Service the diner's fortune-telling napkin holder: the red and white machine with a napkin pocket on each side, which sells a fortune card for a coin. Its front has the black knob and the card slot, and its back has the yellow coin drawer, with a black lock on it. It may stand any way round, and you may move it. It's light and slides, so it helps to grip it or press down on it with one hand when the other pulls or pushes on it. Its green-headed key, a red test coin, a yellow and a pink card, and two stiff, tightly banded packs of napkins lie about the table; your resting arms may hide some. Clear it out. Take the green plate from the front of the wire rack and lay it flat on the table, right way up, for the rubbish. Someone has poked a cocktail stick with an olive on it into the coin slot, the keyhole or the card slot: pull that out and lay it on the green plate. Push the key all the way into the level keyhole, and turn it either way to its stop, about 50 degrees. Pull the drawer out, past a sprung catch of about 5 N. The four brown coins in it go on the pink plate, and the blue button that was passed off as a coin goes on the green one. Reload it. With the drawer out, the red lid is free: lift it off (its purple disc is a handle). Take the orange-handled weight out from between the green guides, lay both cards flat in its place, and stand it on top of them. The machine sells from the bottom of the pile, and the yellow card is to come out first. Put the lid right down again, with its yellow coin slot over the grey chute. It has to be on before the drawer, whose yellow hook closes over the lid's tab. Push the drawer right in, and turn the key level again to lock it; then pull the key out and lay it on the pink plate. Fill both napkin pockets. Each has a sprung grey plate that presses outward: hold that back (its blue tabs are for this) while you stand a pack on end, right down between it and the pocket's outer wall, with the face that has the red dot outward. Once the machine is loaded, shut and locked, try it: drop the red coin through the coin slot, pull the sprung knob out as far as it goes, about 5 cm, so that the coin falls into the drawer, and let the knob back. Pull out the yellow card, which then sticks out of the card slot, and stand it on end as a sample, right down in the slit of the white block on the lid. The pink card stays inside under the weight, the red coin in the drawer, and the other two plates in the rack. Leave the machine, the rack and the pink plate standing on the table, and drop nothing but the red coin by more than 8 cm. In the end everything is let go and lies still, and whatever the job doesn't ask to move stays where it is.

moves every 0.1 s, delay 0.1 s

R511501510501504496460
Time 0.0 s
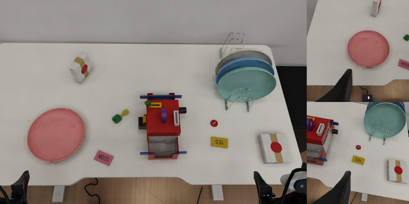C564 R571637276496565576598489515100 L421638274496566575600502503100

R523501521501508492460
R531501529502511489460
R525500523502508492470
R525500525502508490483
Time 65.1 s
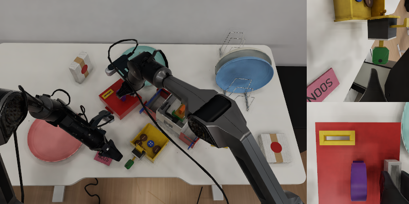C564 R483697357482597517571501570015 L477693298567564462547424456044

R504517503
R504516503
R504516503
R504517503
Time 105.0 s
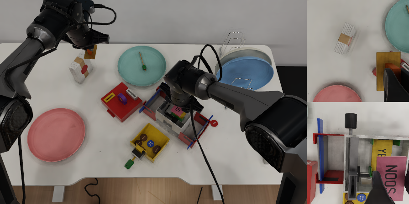C564 R526680337513599511580496440035 L454652373501595532600501495010

R508514504500503498500
R505514503
R504516503
R505516503
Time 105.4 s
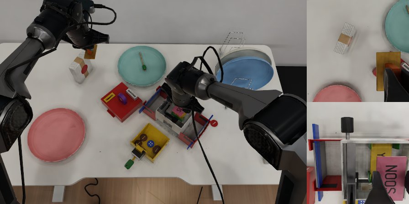C564 R528683337514598511578496437035 L454652373501595532600501495010

R505516503
R505515503
R505512502
R505509502
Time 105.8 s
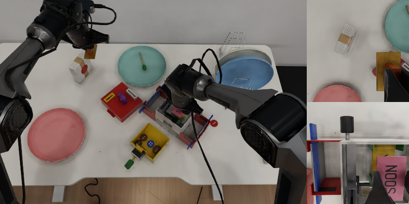C564 R528686337514598511578496437035 L454652373501595532600501495010

R505507502
R505507502
R505507502
R505507502
R504506502
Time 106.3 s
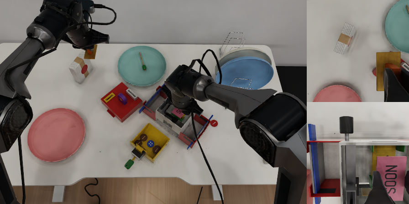C564 R528687338514598511578496437035 L454652373501595532600501495010

R502504501
hold
hold
hold
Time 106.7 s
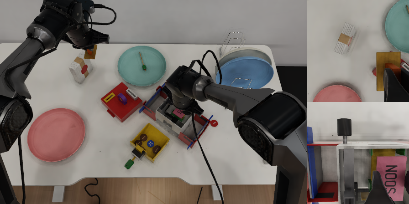C564 R529688338515598511577495437035 L454652373501595532600501495010

hold
R501501502501500501500
R503503504501501502500
R503502504
R501501502
R500503500
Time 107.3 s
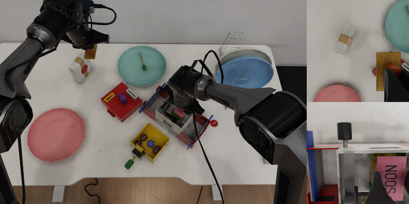C564 R530688339514598512577497436035 L454652373501595532600501495010

R499506500
R499508500
R500508500
R500508500
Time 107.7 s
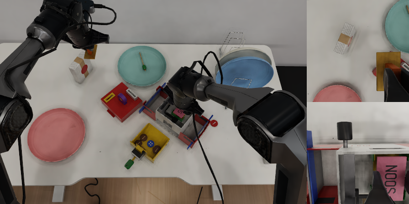C564 R529691339514598512577497436035 L454652373501595532600501495010

R500507500
R500508500
R500509500
R500509499
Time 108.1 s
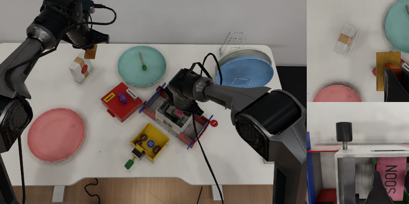C564 R530693339514598512577497436035 L454652373501595532600501495010

R500506499
R500503500
R500503499
R500503499
R500503499
R500503499
R500502499
R500502499
R500502499500500500514
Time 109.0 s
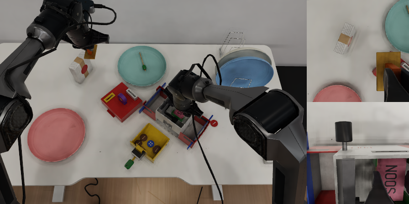C564 R530694339514598512577497436035 L454652373501595532600501495010

R500502499500500500509
hold
R499498501
hold
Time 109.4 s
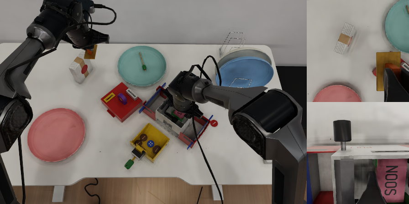C564 R530695339513598512577497436044 L454652373501595532600501495010

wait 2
R499498501
R498488501 L514504498501503499491
R498478500 L529508497502506499491
R498469499 L540512495503509499491
R497470500 L534511495502507499491
R501473499 L532512492501507500491
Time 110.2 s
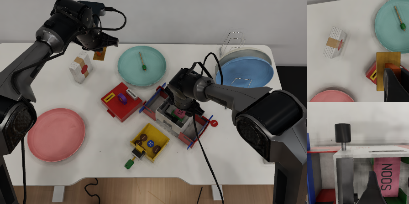C564 R530689340514598512577497436044 L464653372505594535599499486010

R506474498500502501500 L533513488500507500491
R510473498500503501500 L537515485500508500491
R508479498500503501500 L528513488500506501491
R517486498499506501500 L527513488499506501491
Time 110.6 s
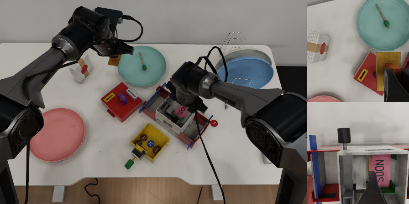C564 R532682340514598513576498435044 L476656368510593535597499477010

R525491498499508501500 L530513486499506501491
R533493496499510500500 L535515483499507501491
R526495496499508500500 L527513486499505501491
R526495497500508501500 L528513486499506501491
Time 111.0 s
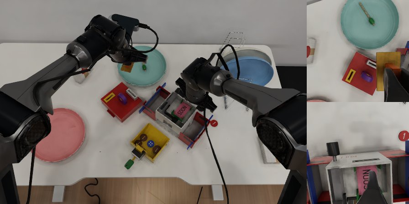C564 R539681340515598511571497429044 L485657364512593535596499470010

R530496498500510501500 L530514485499506501491
R535496498500511501500 L536515483499508501491
R526496498501509501500 L528512487499506501491
R526496499501509502500 L528511488499506501491
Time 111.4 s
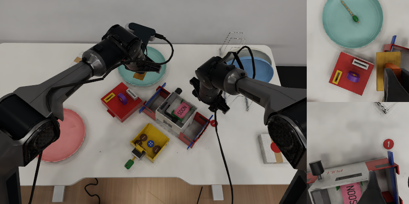C564 R551681339517598508562495422044 L497661358515593533592499461010

R529496499501510502500 L532509488500506500491
R535496499501511501500 L537509485500508500491
R525497498501509501500 L529508487500506500491
R525497498501509501500 L529509487500506500491
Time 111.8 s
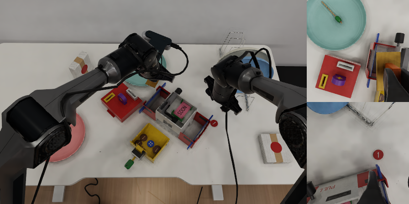C564 R560681339518598506555495416044 L506663354517593531589499455010

R529497499501510502500 L532510486500507500491
R535496499501511501500 L537511484500508500491
R525496499501508501500 L528509488500506500491
R512496499501504501500 L525514486500505500491
